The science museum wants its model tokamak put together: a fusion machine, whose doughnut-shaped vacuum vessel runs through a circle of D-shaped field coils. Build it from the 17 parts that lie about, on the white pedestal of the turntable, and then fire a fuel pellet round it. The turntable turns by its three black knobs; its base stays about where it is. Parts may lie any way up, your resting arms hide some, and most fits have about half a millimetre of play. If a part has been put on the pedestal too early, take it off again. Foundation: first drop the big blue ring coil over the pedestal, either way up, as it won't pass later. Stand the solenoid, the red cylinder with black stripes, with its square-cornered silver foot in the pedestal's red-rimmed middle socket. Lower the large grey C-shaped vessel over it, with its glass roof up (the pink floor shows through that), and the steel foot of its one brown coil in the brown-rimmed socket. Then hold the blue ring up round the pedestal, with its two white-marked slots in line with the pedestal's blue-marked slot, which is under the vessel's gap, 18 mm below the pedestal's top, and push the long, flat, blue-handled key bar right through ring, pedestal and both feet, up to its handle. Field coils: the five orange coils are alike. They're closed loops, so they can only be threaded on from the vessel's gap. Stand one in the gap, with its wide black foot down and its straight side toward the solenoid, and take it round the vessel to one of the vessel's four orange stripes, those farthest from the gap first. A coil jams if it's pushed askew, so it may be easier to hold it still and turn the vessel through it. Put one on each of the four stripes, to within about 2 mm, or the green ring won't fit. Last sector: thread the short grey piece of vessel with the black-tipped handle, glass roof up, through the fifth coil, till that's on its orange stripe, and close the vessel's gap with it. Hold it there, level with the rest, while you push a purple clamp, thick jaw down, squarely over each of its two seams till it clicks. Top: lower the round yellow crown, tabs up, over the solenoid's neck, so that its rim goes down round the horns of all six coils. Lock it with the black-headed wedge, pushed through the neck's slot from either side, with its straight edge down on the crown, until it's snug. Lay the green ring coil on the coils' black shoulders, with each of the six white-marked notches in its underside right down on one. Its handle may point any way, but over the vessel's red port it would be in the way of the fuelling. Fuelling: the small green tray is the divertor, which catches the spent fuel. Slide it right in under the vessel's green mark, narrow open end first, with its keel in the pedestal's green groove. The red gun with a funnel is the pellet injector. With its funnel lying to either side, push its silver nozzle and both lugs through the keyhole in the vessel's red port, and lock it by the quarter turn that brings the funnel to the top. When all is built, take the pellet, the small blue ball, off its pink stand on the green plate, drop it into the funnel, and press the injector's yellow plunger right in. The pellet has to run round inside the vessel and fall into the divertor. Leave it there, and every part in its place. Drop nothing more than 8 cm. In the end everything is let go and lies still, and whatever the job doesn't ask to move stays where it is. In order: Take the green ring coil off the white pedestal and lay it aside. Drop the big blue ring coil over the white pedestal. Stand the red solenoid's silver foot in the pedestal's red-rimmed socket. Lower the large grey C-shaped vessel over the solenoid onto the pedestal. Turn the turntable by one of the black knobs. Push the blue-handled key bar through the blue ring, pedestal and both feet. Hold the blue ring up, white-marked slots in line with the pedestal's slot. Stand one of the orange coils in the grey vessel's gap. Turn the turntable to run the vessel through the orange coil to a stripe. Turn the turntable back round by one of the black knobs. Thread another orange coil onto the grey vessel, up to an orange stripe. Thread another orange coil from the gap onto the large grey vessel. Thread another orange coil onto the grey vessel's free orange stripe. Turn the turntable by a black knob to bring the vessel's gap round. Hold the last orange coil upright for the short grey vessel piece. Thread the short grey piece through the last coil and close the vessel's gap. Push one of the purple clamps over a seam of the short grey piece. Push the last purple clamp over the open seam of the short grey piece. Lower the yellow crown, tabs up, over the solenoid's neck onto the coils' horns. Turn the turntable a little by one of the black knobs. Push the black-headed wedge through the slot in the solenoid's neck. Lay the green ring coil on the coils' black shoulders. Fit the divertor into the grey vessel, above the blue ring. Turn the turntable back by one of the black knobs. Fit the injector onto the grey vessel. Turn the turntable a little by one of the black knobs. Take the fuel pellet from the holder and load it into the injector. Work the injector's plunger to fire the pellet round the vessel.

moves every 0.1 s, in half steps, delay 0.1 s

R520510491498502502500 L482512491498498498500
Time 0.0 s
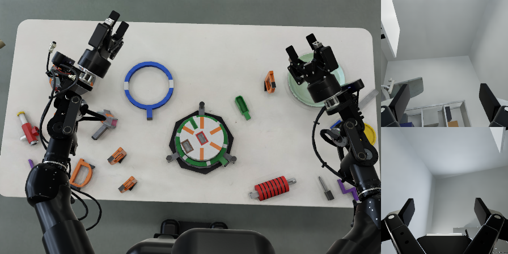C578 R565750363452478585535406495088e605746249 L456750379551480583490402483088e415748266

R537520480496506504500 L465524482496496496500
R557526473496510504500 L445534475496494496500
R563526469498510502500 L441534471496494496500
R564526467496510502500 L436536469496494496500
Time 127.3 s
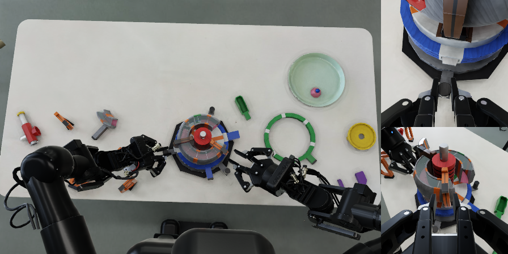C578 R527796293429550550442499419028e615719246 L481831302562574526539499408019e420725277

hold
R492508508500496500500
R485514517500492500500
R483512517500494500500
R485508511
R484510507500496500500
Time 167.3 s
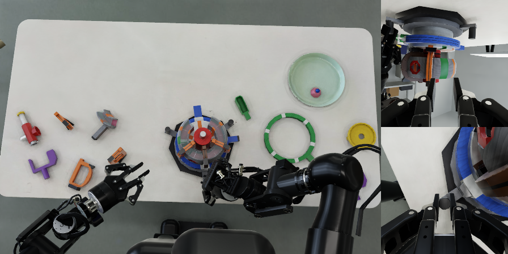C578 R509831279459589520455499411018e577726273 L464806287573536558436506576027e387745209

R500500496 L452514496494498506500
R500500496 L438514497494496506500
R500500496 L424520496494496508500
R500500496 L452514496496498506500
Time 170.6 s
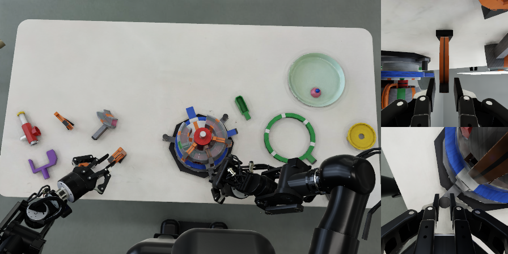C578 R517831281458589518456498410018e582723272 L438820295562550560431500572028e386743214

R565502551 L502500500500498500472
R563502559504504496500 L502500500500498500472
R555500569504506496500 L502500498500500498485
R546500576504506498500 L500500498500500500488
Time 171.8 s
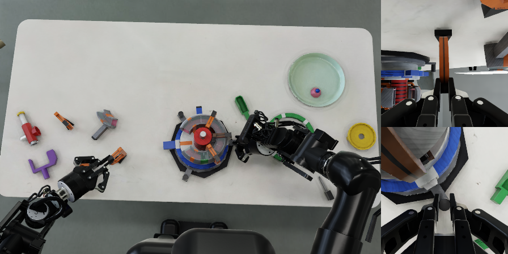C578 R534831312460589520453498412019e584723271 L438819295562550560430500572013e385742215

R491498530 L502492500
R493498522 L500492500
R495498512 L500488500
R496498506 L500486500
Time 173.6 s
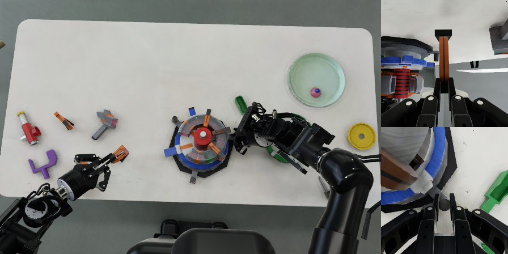C578 R533831317460589520453499412019e581724272 L443809296564550558432502573012e383736216

L561464509500512496490
L562466505502512498490
L566468503502512498490
L568470501500514498490
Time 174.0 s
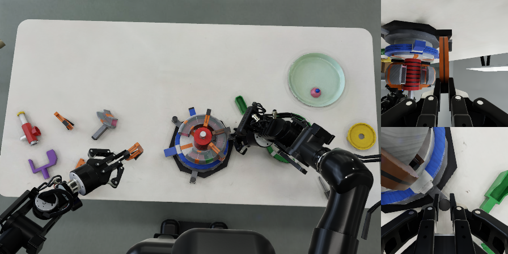C578 R533831317460589520453499412019e581724272 L454804297569549553438503578012e383736219

L566470501502514500490
L568468499504514500490
L568470497502514500490
L570474499504514502490
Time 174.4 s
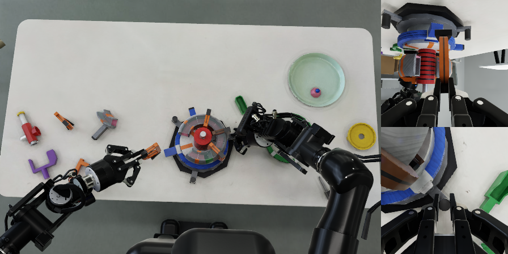C578 R533831317460589520453499412019e581724272 L469798296574550545446503584012e385740223

L570476501506514502490
L566478499504514502490
L542484500504510502490
L532498506
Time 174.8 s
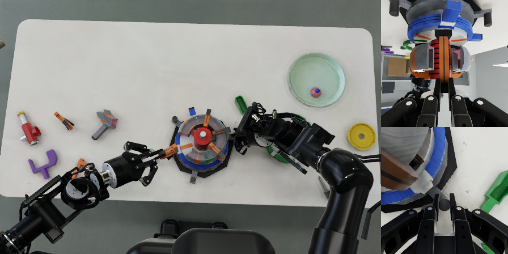C578 R533831317460589520453499412019e581724272 L481794296577550540454499589012e387745228

L529514511
L529514513
L523510511
L518508509
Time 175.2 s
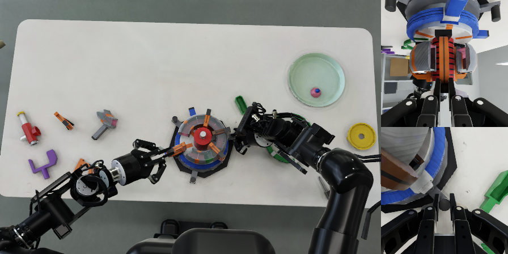C578 R533831317460589520453499412019e581724272 L485796297577550540454499589012e390749231

L514508507
L512508507
L512508507
L512508505
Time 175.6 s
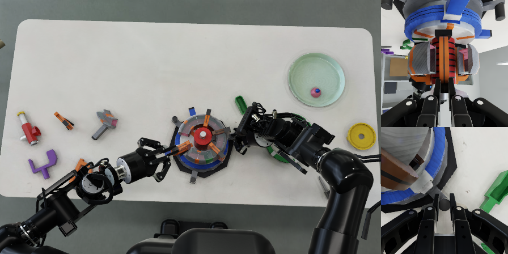C578 R533831317460589520453499412019e581724272 L488798299577550540454499589012e392752233

L510506506
L504504504
hold
hold
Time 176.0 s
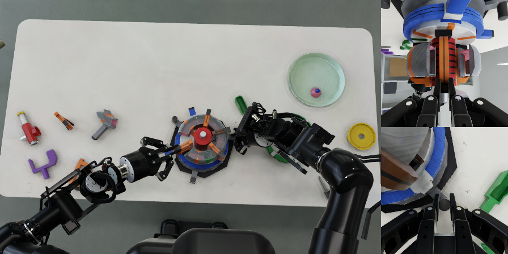C578 R533831317460589520453499412019e581724272 L490799299577549540454499589012e393754234

hold
L502502502
L506504504
L506504504
L506504504
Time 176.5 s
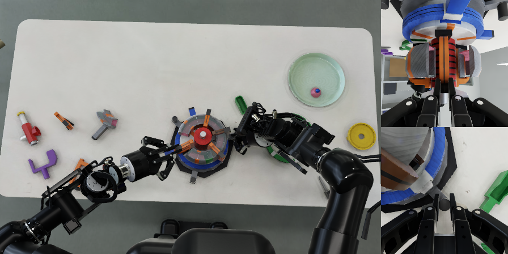C578 R533831317460589520453499412019e581724272 L490799300577550540454499589012e394754234

L504502502
hold
hold
hold
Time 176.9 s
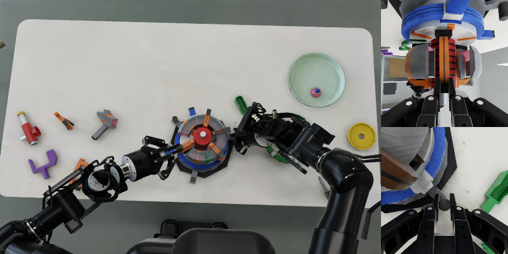C578 R533831317460589520453499412019e582724272 L491799300577550540454499589012e394755235

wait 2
R500498496500504500500 L500502500498502500490
R502498490500506500500
R503498484500506500500
R503498482 L500500500500502500490
R503498486498504500500
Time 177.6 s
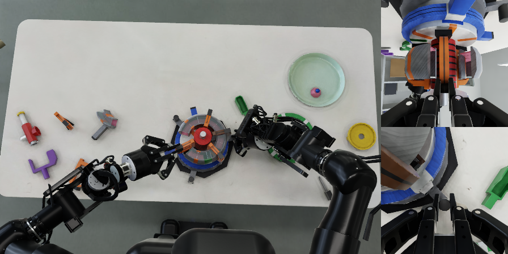C578 R534831314461589522450500414019e583723272 L491800300577550539455499589012e394754235

R501498488
R501498486
R501498484500502502500
R501498484
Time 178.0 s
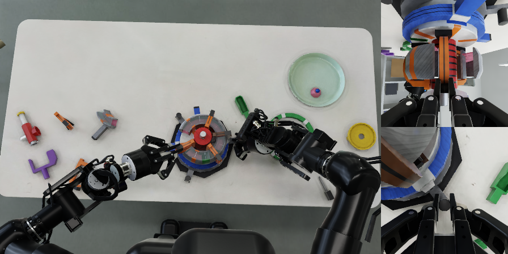C578 R534831312461589523448499415019e585722271 L491800300577550539456499590012e394754235

R501500484500504500500
R501500488
R501498486
R501498484
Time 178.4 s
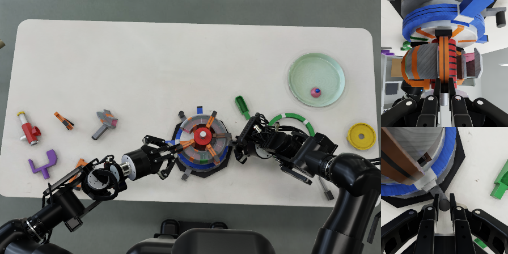C578 R534831309462589524446499416019e586722271 L491800300578550539456499590012e394754235

R501500484498502500500
R501500484
R501500484500502500500
R501500488
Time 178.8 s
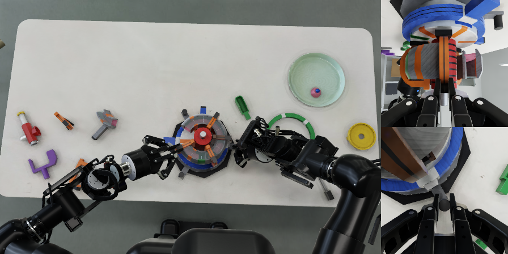C578 R534831306462589524445499416019e587721270 L491800300578550539456499590012e394754235

R501500488500502500500
R499500486
R499500482500504500500
R499500482
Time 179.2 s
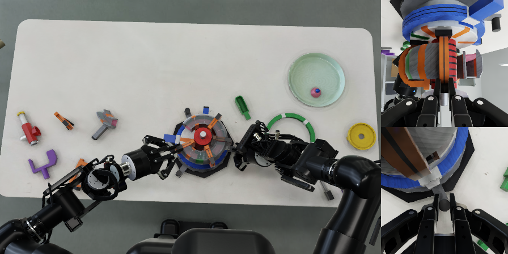C578 R534831304463589525443499418019e588721270 L491800300578550539456499590012e394754235

R499498484
R502498490500502500500
R502500490
R500500490500504500500
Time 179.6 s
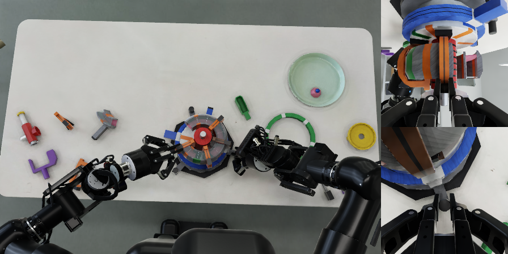C578 R533831301463589525442499418018e589721269 L491800300578550539456499590012e394754235

R499500488
R499500486
R499500486500502500500
R500500490
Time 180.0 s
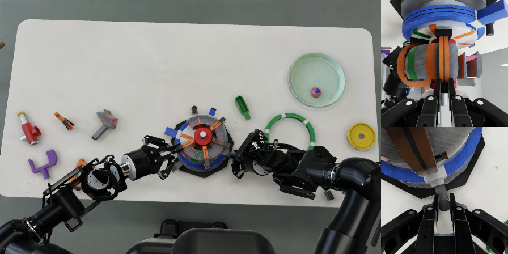C578 R532831299463589526441499419018e589721269 L491800300578550539456499590012e394754235

R500500490500502500500
R499500488
R499500486500504500500
R499500488
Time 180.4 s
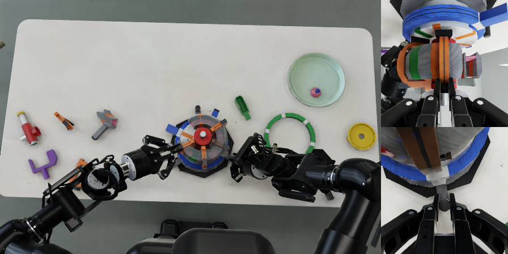C578 R531831296463589526440499420018e589721269 L491800300578550539456499590012e394754235

R499500488
R502500492500502498500
R500500490500504498500
R499500488
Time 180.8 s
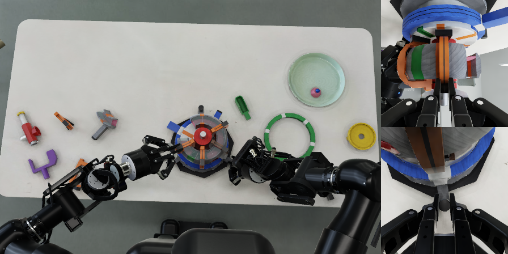C578 R530831294464589528438499422018e589721269 L491800300578550539456499590013e394754235

R497502484
R497502486500502500500
R497502486
R497504488500502498500
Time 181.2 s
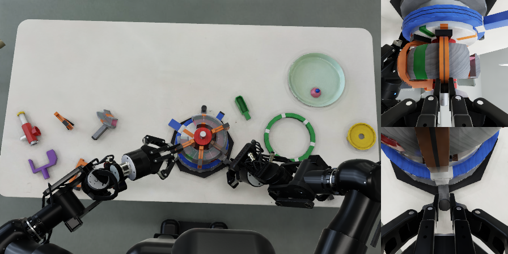C578 R529831292464589528437499423018e589722269 L491800300578550539456499590013e394754235

R502504492
R504504496
R506502498
R506502498
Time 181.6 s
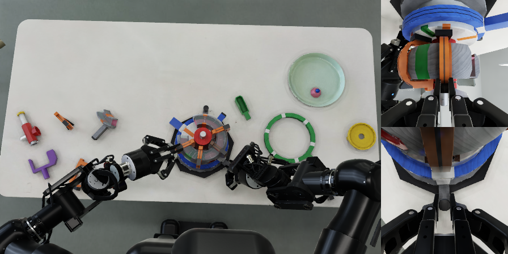C578 R528831291464589529436499423018e589722269 L491800300578550539456499590012e394754235

R506504498
R506504498
R504502498
R504502498
R504502498 L498500502
R504502498 L496500506
R504502498 L496502506
R504502498 L498502502
R504502498
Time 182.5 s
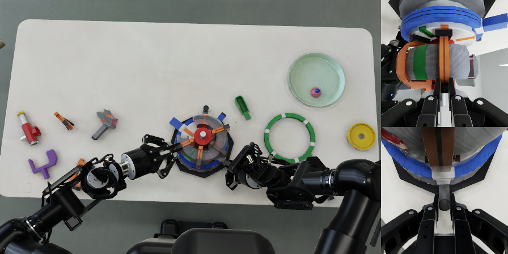C578 R528831291464589529436499423018e589722269 L490800301578550539456499590012e394754236

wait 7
L500502502498506500490
L500502502498512500490
L498500504500508500514
L498500502500504500509
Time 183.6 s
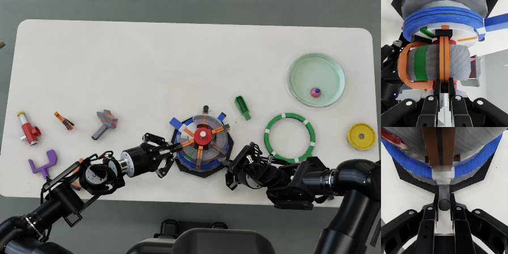C578 R528831291464589529436499423018e589722269 L490800301579550535460500592013e394754237

L500500500500502500506
hold
hold
hold
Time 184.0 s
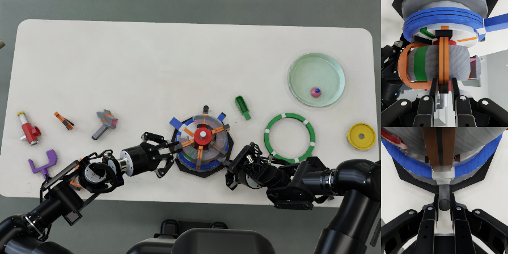C578 R528831291464589529436499423018e589722269 L490800301580550534461500592021e394752237

L486490495
L471482489
L465480486
L465480484
L473480479500506504500
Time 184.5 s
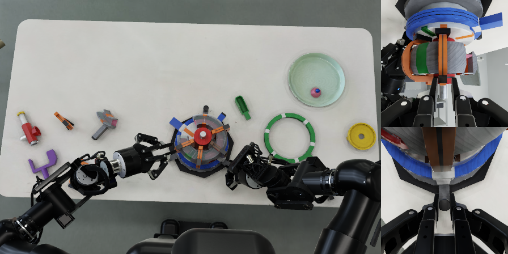C578 R528831291464589529436499423018e589722269 L484796299580550534461500592021e390748235

L483480477502510508500
L491488472507520514500
L492496466509528518500
L486506467509530522507
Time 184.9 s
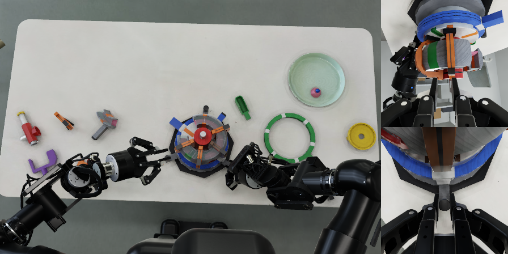C578 R528831291464589529436499423018e589722269 L482794293579556525475493596021e387741234

L480512467509530524507
L469516473509528524505e491452518
L459518476509526526500e491446516
L443518485511524529500
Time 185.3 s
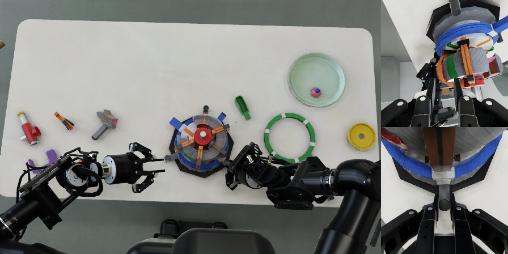C578 R528831291464589529436499423018e589722269 L477797287574566514495486599027e386735237

L435518485509522530500
L431514487507518526500
L429510489507516524500e492446496
L440508493505512520500e496448500
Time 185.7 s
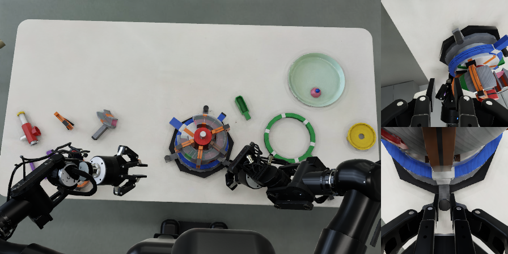C578 R528831291464589529436499423018e589722269 L464801283561579508513480597028e384726237

L436512499505512524500
L432518497503512526500
L442512501503510522500
L454522510505512526500
